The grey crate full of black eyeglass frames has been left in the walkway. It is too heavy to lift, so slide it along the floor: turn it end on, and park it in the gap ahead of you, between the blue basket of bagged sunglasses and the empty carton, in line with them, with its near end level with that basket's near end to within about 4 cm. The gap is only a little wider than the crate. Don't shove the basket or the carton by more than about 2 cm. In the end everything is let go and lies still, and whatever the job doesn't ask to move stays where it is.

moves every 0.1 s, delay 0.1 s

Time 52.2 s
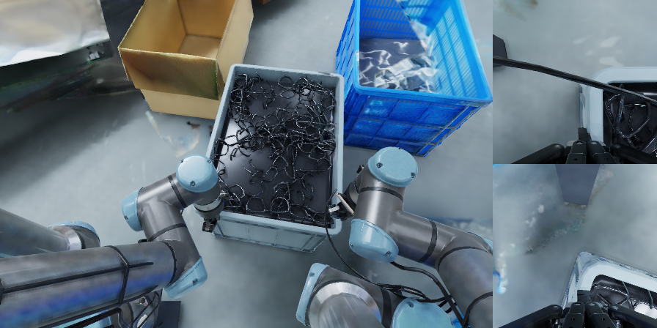C563 R561688300500600500402500481000 L471697304500600499518501598000

R482497497501478500500
R480498496501478500500
R479499494500478500500
R478499493500478500500
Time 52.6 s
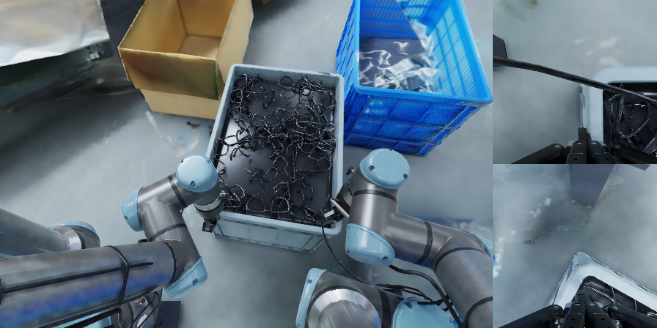C563 R557687300500600500407500463000 L471697304500600499518501598000

R478499492500477500500
R477499492500477500500
R477499492500477500500
R478500491500477500500
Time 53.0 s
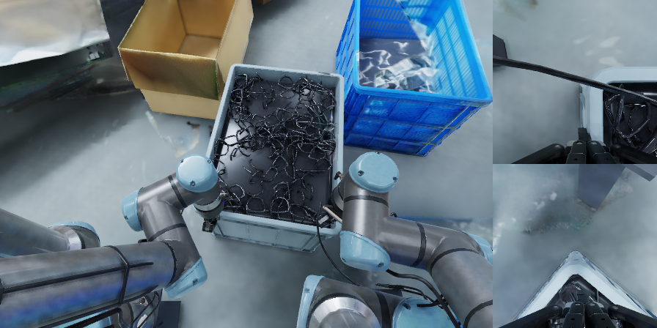C563 R551687298500600500416500446000 L471697304500600499518501598000

R478500491500478499500
R480501491500479499500
R484501492500483499500
R486501493500483500500
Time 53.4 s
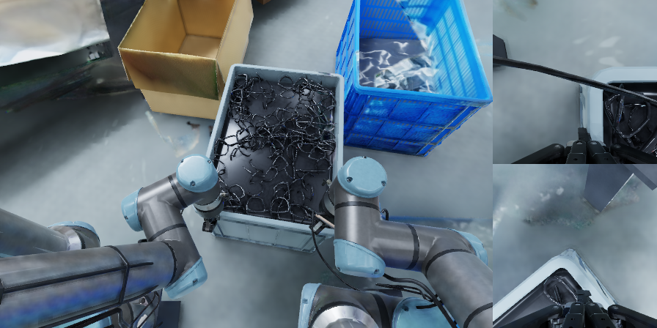C563 R546687295500600500427500432000 L471697304500600499518501598000

R487501493500484500500
R487501494500484500500
R488501494500485500500
R489501495500487500500
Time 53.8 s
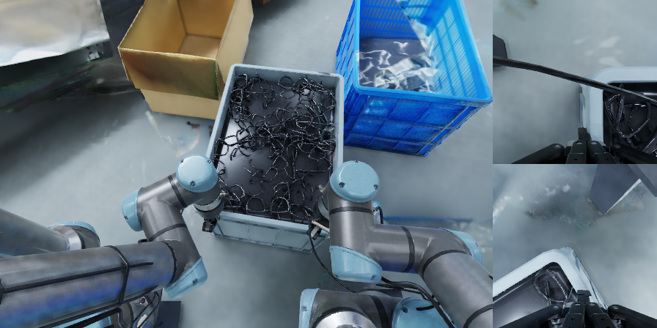C563 R543688294500600500436500423000 L471697304500600499518501598000

R490501495500487500500
R491501495500488500500
R492501496500488500500
R492501496500489500500
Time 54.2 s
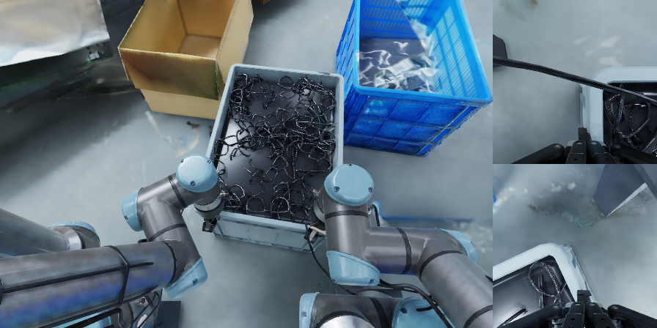C563 R541688292500600500444500417000 L471697304500600499518501598000

R493501496500489500500
R493501497500490500500
R495501497500491500500
R495501497500492500500
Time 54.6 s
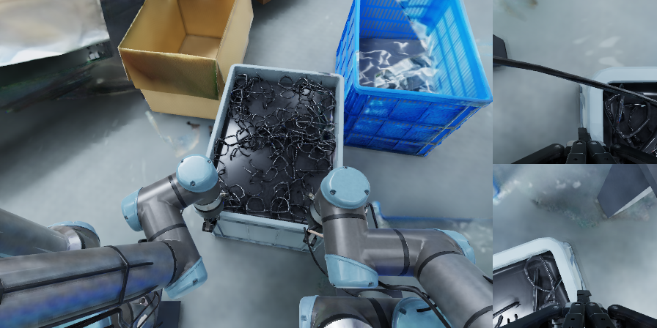C563 R539688291500600500452500412000 L471697304500600499518501598000

R496501498500492500500
R496501498500492500500
R496501498500491500500
R496501498500491500500
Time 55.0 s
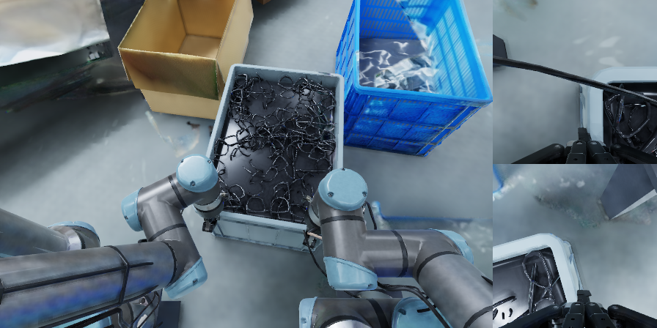C563 R538688291500600500458500409000 L471697304500600499518501598000

R496501498500491500500
R496501498500492500500
R496501498500492500500
R497501499500493500500
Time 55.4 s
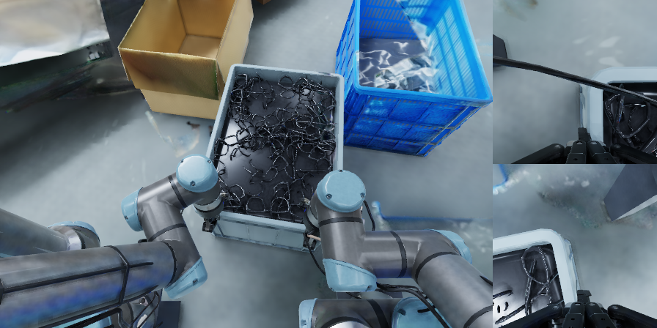C563 R537689290500600500464500407000 L471697304500600499518501598000

R497502499500491500500
R498502499500489500500
R497502499500486500500
R497502499500485500500
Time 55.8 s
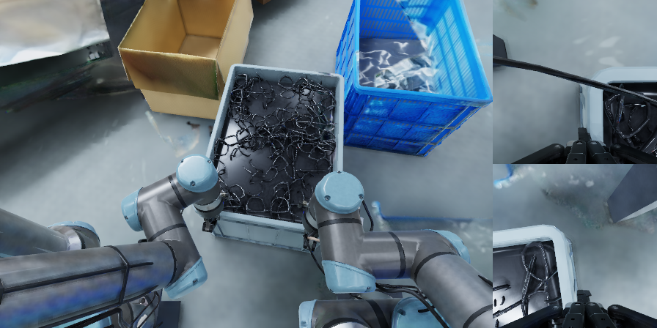C563 R537689290500600500471500404000 L471697304500600499518501598000

R498502499500488500500
R499501499500491500500
R499501500500495500500
hold
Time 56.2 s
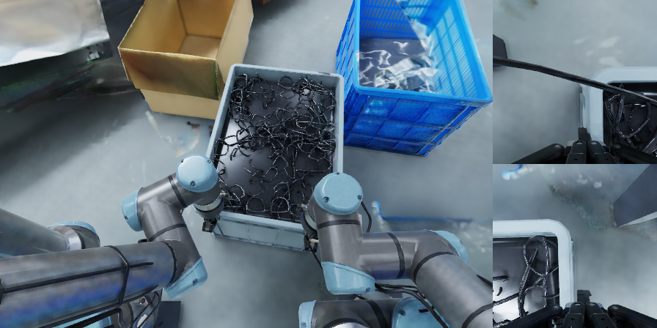C563 R536689289500600500481500402000 L471697304500600499518501598000

hold
hold
hold
hold
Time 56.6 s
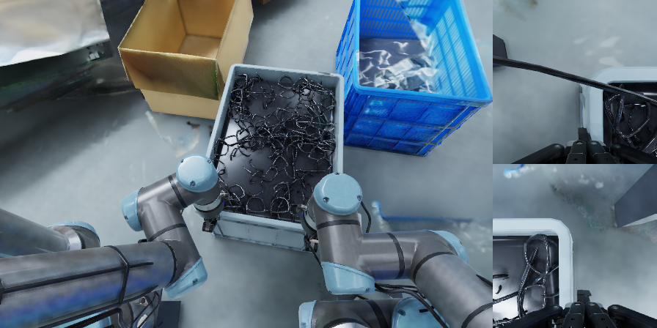C563 R536689290500600500482500402000 L471697304500600499518501598000

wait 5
R500506500
R500512500
R500512499
R500516498
R500517498
R500518499
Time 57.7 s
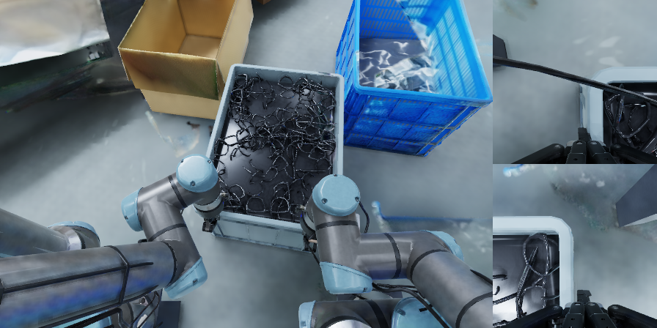C563 R536693290500600500482500402000 L471697304500600499518501598000

R500519499
R501514502
R502510505
R502506506
